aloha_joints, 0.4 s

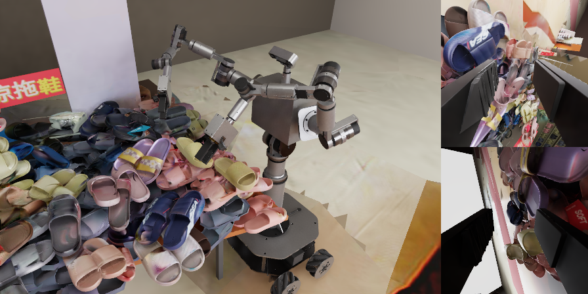R joints 18 16 -3 -101 118 31 78, 510 -207 438, 52 70 -50, -27 -42 -87, 48. L joints -76 61 -138 98 -107 -67 -6, 550 214 452, 75 6 -66, 63 25 74, 40. Camera 1066 1092 1197, -46 -68 -56, -83 56 0
[-1.329, 1.060, -2.412, 1.702, -1.875, -1.172, -0.099, 0.55, 0.321, 0.273, -0.050, -1.759, 2.061, 0.547, 1.354, 0.66]

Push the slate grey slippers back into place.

[-1.322, 1.071, -2.413, 1.707, -1.868, -1.170, -0.110, 0.55, 0.329, 0.262, -0.045, -1.770, 2.059, 0.579, 1.351, 0.65]
